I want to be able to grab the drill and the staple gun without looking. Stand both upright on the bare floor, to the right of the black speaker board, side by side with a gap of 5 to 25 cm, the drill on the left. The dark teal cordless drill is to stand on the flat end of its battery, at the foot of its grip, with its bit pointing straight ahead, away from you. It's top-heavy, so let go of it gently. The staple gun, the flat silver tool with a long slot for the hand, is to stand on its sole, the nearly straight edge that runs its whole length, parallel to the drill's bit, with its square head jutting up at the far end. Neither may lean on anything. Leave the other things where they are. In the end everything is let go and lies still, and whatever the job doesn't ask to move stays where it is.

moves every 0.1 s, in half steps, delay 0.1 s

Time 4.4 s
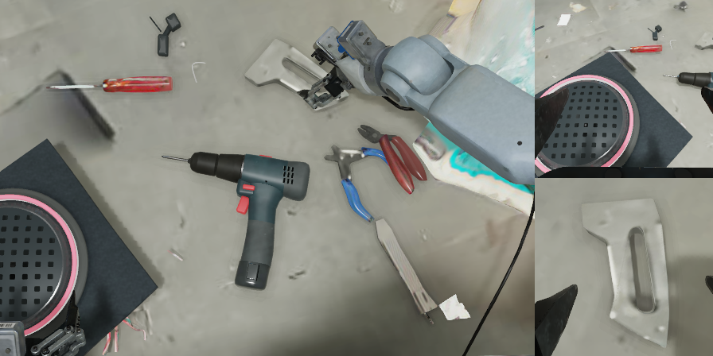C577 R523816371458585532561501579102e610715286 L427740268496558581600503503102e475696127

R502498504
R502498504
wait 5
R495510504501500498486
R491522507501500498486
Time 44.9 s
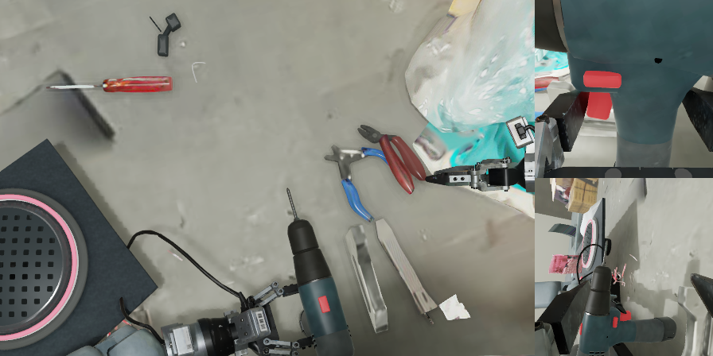C577 R562773312407536504535588532083e660674263 L525795266595518527529493404070e413709212

hold
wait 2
L498504499502498501490
L497508498
L494512499
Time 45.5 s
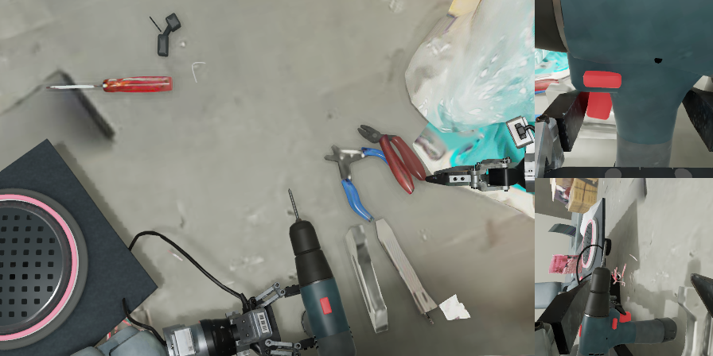C577 R562773312407536504535588532083e660674263 L526795266595517527529494404070e413709212

L492514502e506512474
L492512502e509514470
L492514505
L493516503
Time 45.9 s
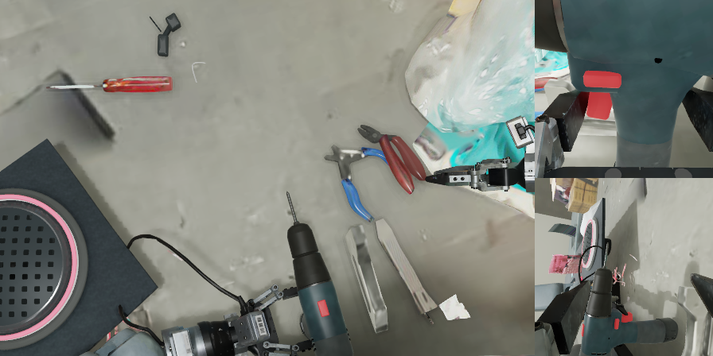C577 R562773312407536504535588532083e660674263 L525796265595517527529494404070e415711208

L493516500
L500500500
L500500500500500500490
hold
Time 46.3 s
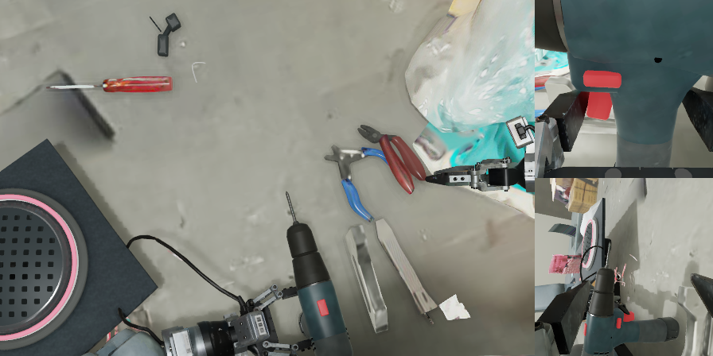C577 R562773312407536504535588532083e660674263 L525797265595516527529494404070e416712207

L496502502
L498502503
L498502503
L496504502
L495506501
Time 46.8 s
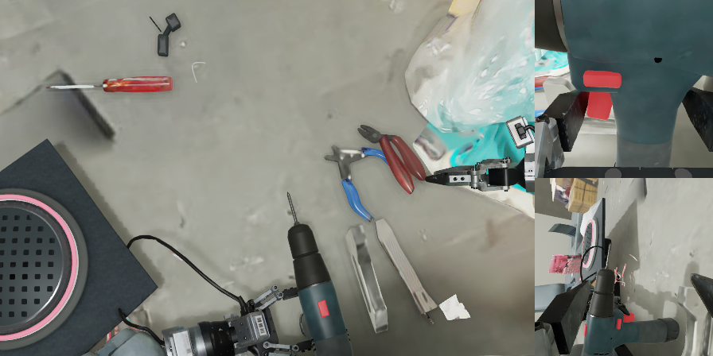C577 R562773312407536504535588532083e660674263 L525797265595516527528494404070e416712207

L495508501
L495510501
L496510500499500502519e507508481
L496510500499500502519e505506484
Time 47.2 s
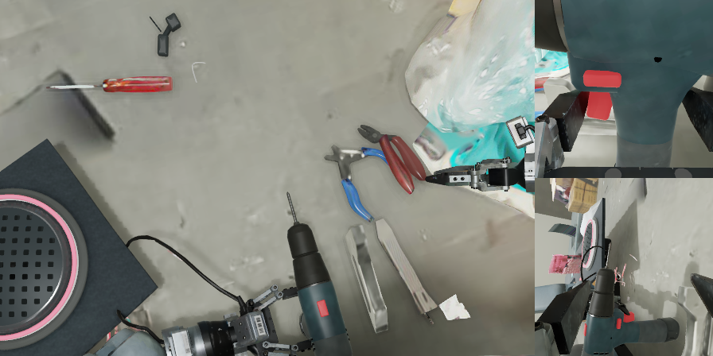C577 R562773312407536504535588532083e660674263 L525797265595515527528494404071e417713206

L495510501498498503516
L493516491497500505505
L493518489495500504500
L492514493
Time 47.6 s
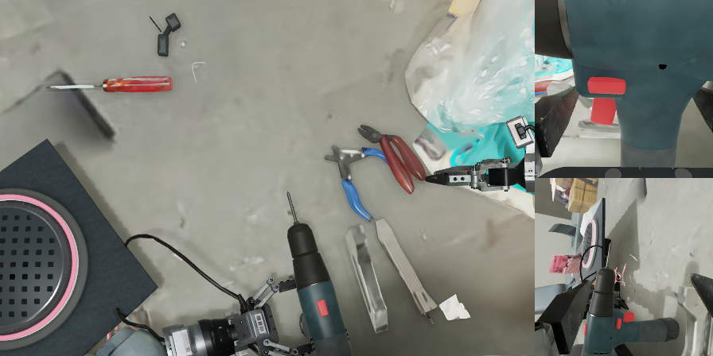C577 R562773312407536504535588532083e660674263 L525797266595514528528495404088e417714204

L496510495
L495506497499500506500
L492506498498500508500
L488498497497500512500
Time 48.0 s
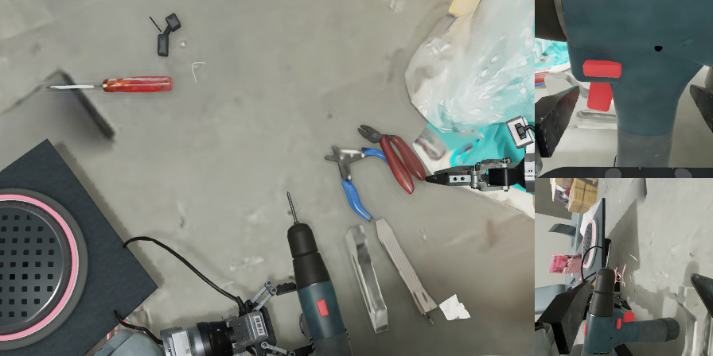C577 R562773312407536504535588532083e660674263 L524799265595518527529494404088e416713203

L480498498496500519500e478474471
L468490495496500519500e473466463
L461484491495500516500
L454476487496500514514
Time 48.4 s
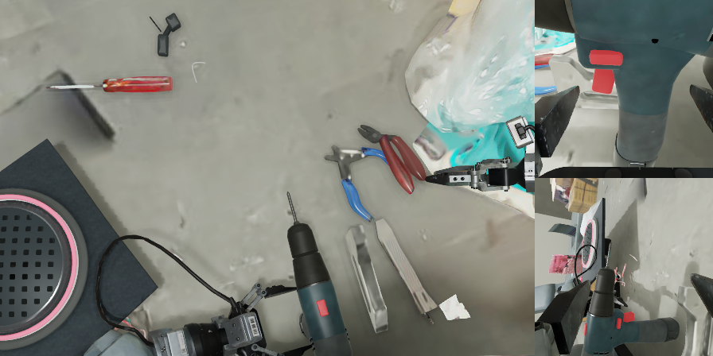C577 R562773312407536504535588532083e660674263 L518799264592531526529494405088e411707198

L453466488499500513514
L457448490499500513510
L463436492498500511500
L474426496e473440467
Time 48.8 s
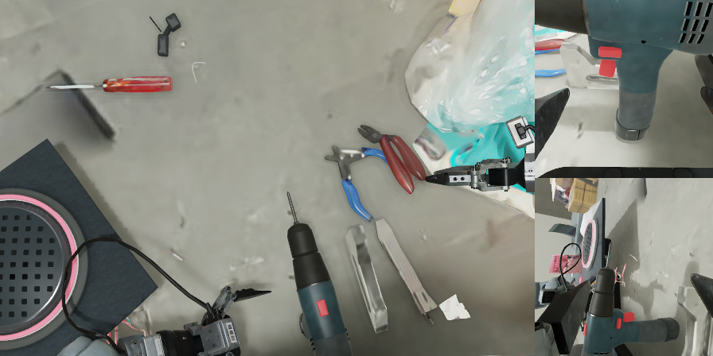C577 R562773312407536504535588532083e660674263 L508792260588540525530494405101e404695193

L480426498500500504500e478444466
L488442497
L494456499
L499478497
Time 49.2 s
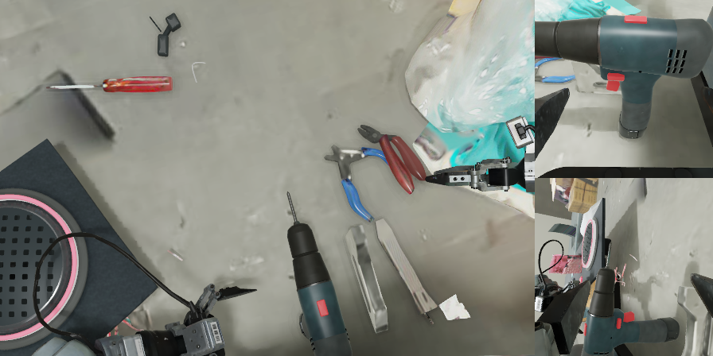C577 R562773312407536504535588532083e660674263 L504780260587543525530494405101e399685188

L498494499
L499498502
hold
hold
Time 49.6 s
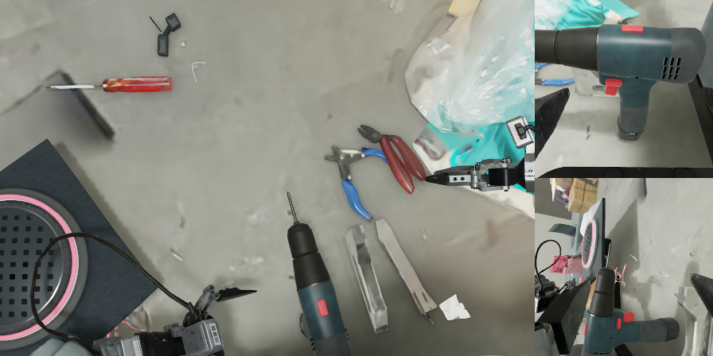C577 R562773312407536504535588532083e660674263 L504778259587543525530494405101e399683188

hold
hold
hold
hold
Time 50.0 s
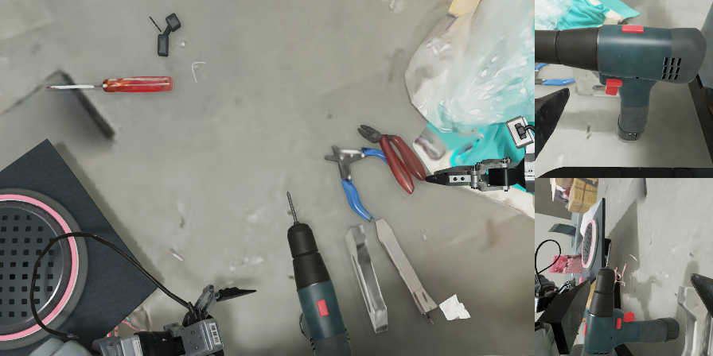C577 R562773312407536504535588532083e660674263 L504778259587543525530494405101e399683188

hold
hold
hold
hold
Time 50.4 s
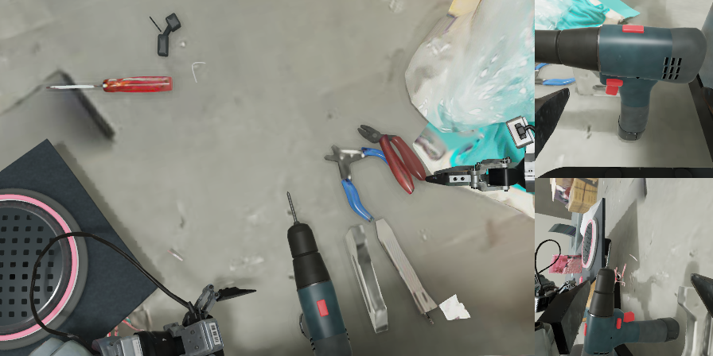C577 R562773312407536504535588532083e660674263 L503778259587543525530495405101e399683188

hold
hold
hold
hold
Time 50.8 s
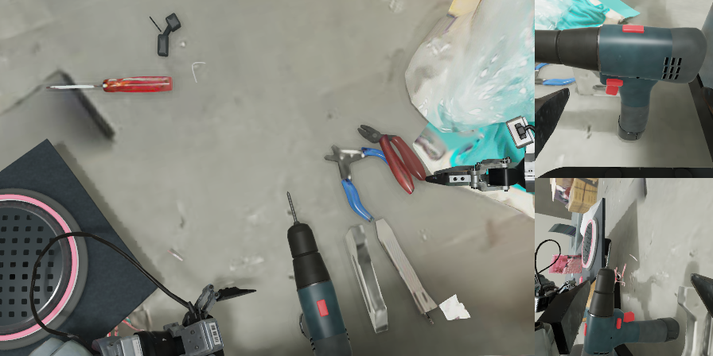C577 R562773312407536504535588532083e660674263 L503778259587543525530495405101e399683188

done
